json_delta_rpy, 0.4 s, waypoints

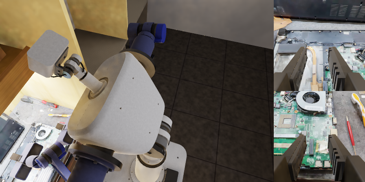R 334 54 91, 68 4 -73, 6 -100 0, 23. L 441 247 117, 74 3 -67, 5 -100 0, 22. Camera -162 294 1058, 17 -53 -83, -95 -30 0

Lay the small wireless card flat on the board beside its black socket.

{"done": true}
